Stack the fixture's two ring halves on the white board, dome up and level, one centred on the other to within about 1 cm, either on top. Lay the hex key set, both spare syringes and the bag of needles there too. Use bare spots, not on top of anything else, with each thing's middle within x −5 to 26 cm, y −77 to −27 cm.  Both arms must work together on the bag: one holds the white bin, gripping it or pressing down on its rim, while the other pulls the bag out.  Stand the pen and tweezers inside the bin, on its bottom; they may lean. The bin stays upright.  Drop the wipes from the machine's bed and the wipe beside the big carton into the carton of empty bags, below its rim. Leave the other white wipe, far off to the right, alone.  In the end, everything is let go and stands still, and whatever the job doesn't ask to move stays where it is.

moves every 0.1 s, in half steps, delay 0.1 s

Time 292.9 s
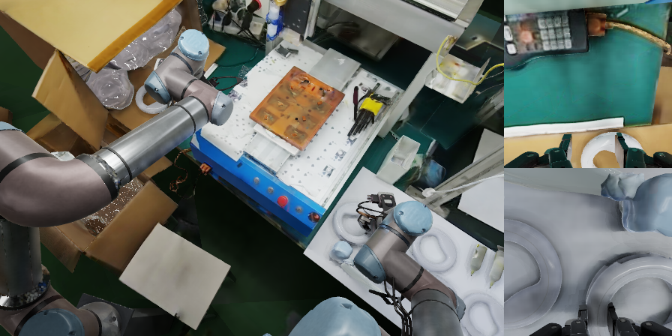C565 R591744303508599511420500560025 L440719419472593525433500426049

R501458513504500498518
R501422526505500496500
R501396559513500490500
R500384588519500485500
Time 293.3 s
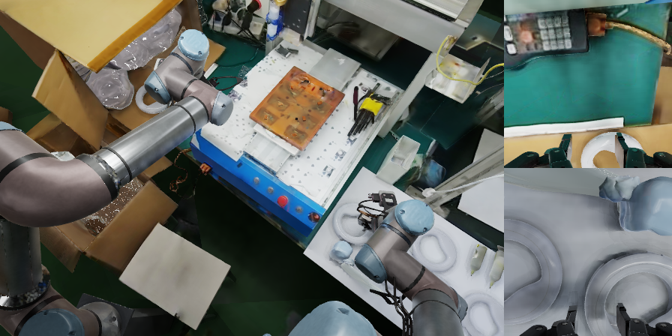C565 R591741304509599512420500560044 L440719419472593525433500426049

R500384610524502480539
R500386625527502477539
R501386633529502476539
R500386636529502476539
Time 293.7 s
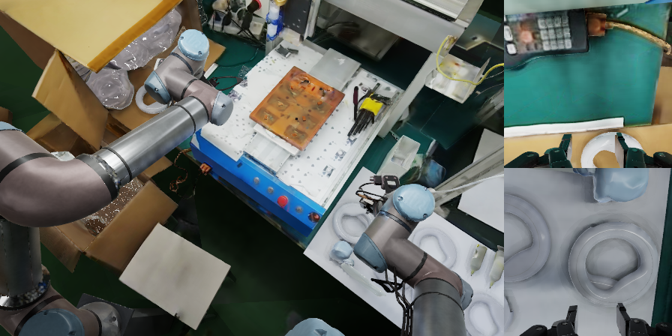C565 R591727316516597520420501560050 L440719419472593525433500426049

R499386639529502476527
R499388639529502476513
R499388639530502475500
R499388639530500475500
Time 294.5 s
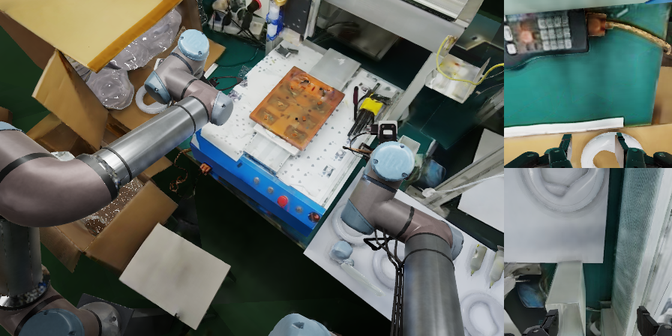C565 R591701348535584542421502561083 L440719419472593525433500426049

R499464542510502493500
R499480522
R501490511
R501494506
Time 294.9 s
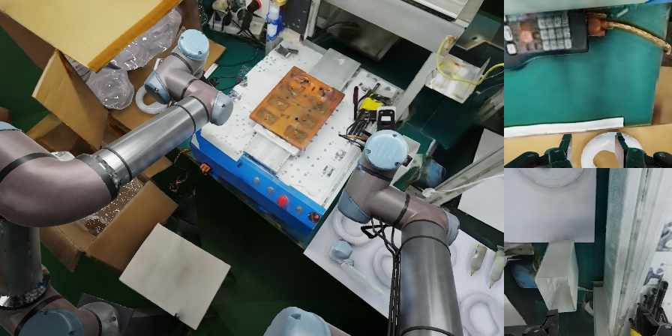C565 R591696355538580546421502562083 L440719419472593525433500426049

R499496503
R499496503
R499496503
R499496503
R501496502
R501496502
R501496502
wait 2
R501498522
R505498573503498497500
R504500639508496494500
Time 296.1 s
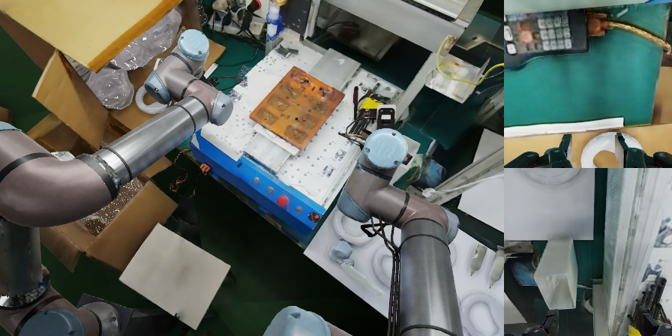C565 R591695356538580547422502562083 L440719419472593525433500426049

R501508695513494494500
R494514718515494493500
R491518693513494494500
R490516638509496496500
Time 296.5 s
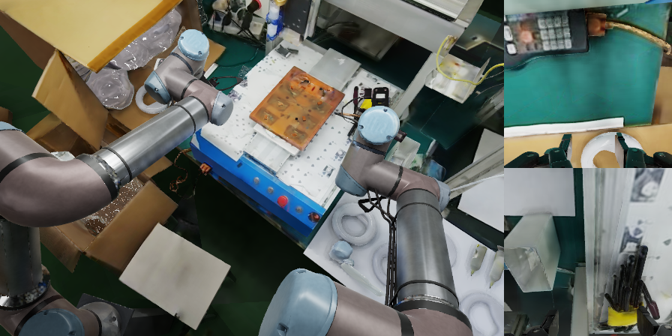C565 R591696373539577550421501561083 L440719419472593525433500426049

R492512585505498498500
R496508544
R497504521
R498502510
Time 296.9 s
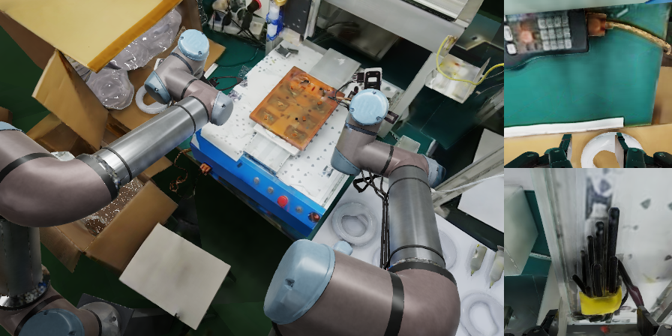C565 R590697389540575553420500560083 L440719419472593525433500426049

R500502504
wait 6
R501506502
R502514505
R503520507500498500500
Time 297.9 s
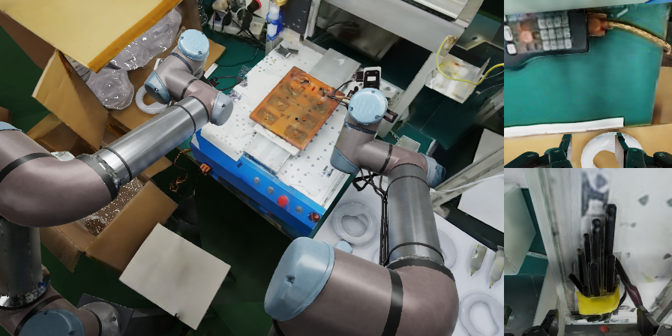C565 R590698390540575553420500560083 L440719419472593525433500426049

R506522508
R506522508
R506520508
R505518506
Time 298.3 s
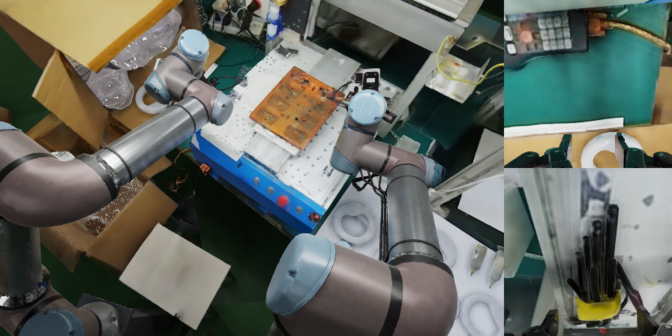C565 R591700391540575554419500559083 L440719419472593525433500426049

R505516506
R504516505
R504514505
R502512505500498500500
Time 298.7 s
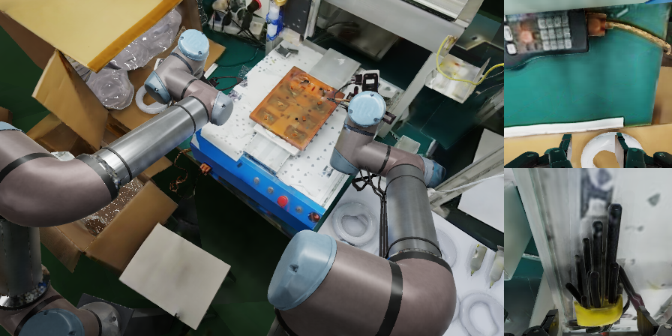C565 R591702392539575554419500559083 L440719419472593525433500426049

R502512505
R502510504
R503510503
R503508503
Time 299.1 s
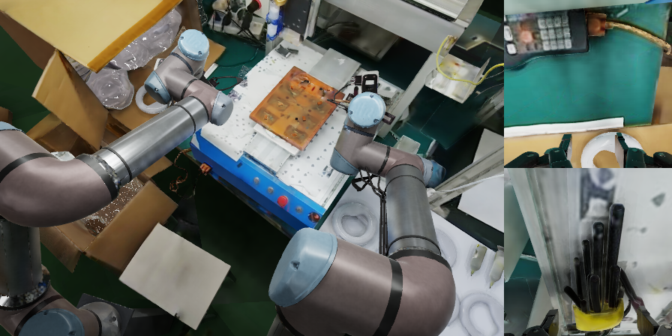C565 R591704392539575554419500558083 L440719419472593525433500426049

R503508503
R503508503
R502506504
R502506504
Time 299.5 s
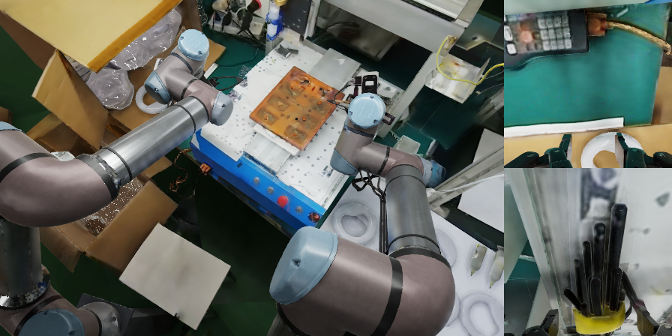C565 R592705393539575554419500558083 L440719419472593525433500426049

R502506504
R502508504
R502508504
R503508501
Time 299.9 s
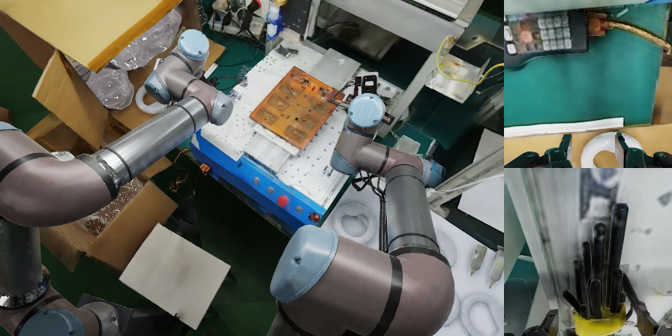C565 R592706393539575554419500558083 L440719419472593525433500426049

R503506501
hold
hold
hold
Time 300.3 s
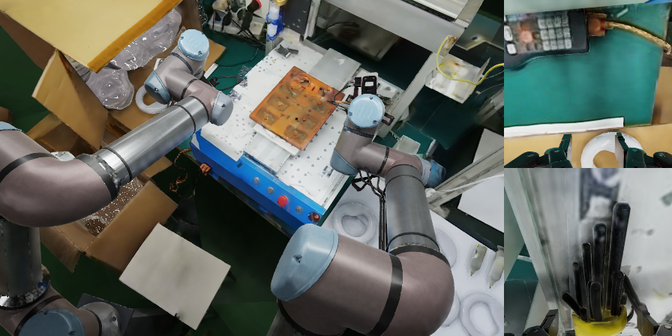C565 R592707393539575554419500558083 L440719419472593525433500426049

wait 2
R500500500500498500460
R500500500500498500460
R500500500500498500460
hold
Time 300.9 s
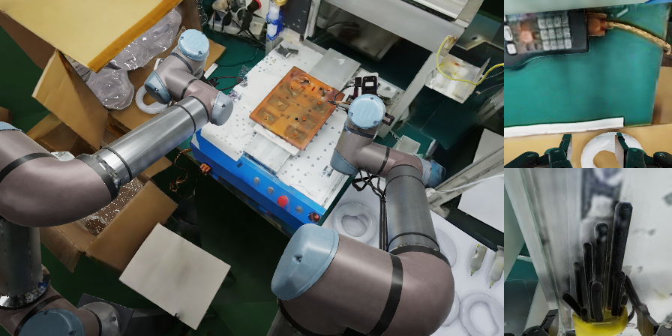C565 R592707393539575554418500558077 L440719419472593525433500426049

R499500498500500500460
R497500499500500500460
R497500499500500500460
R497500499500500500460
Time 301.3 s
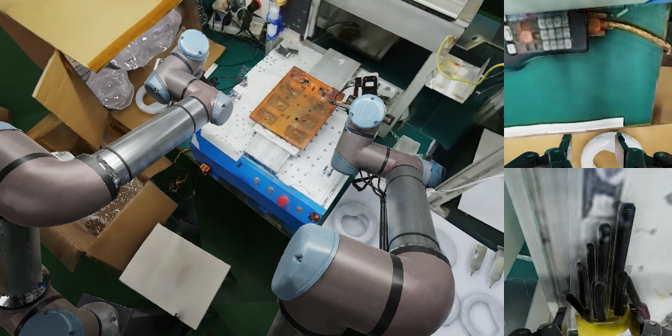C565 R592707394539574555418500557066 L440719419472593525433500426049

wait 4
R489468485
R479438472
R470408448499490498490
R462386427498480496490
R458380407498466495490
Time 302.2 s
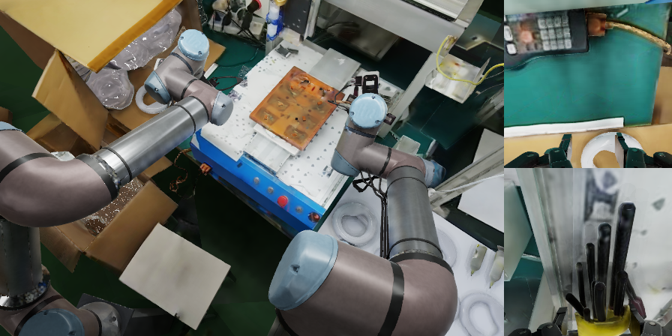C565 R590701391538575555417500556066 L440719419472593525433500426049

R457378390496458495490
R454380380495450494490
R453380377495446494490
R463408405498458495490
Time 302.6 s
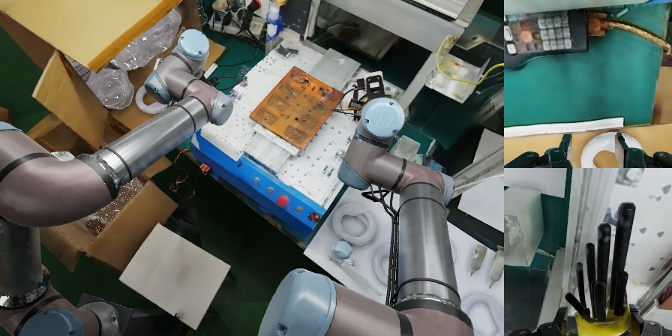C565 R585687378530575559409503542066 L440719419472593525433500426049

R475436435498472496490
R484464461499484498490
R494480481499492498490
R498488490
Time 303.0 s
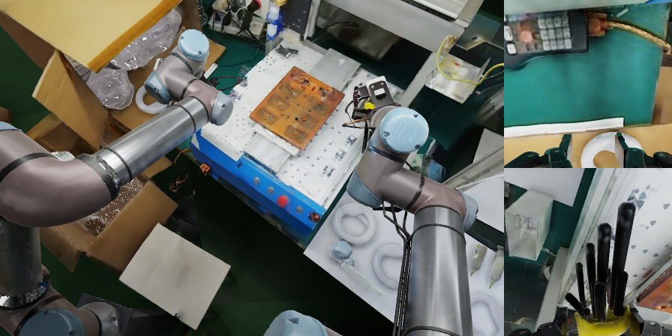C565 R582679369522575562404505529066 L440719419472593525433500426049

R500492496
R499494498
R499496498
R499496498
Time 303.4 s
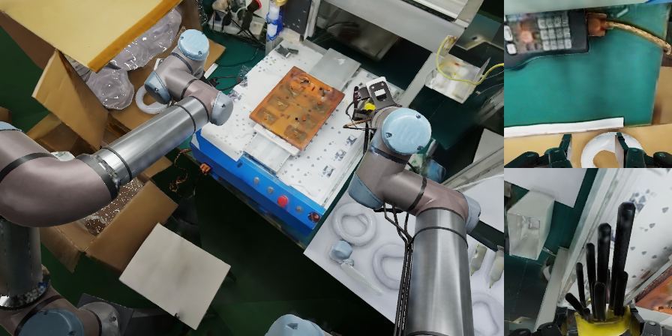C565 R581678368522576562404505527066 L440719419472593525433500426049

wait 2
R506504493
R517520475497494497490
R534544445490486498490
R549570410485478496490
R560594376480468496490
R564614346479462497490
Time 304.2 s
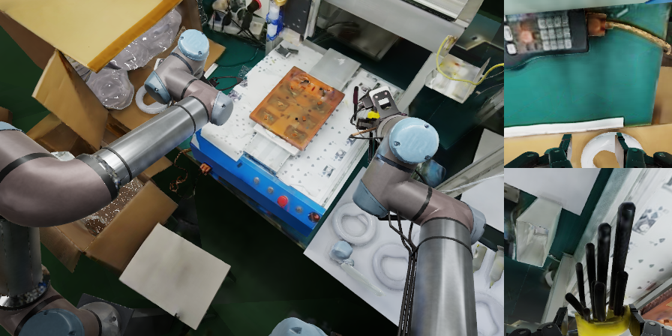C565 R585682362520577560403507522066 L440719419472593525433500426049

R558624324479456498490
R547628314482454499490
R531624312487452501490
R516612323492456501490
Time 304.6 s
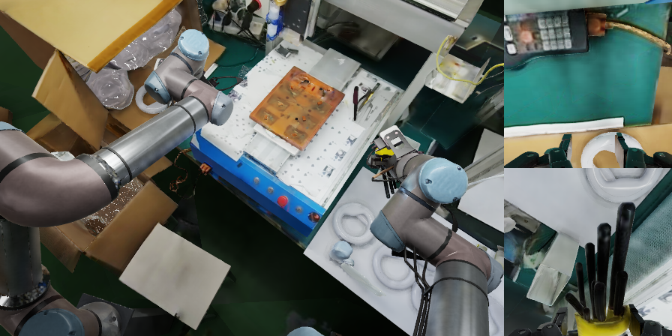C565 R592697342511582556401510505066 L440719419472593525433500426049

R503598343496460502490
R496578370501466502490
R492558405503476501490
R492536440503484501490
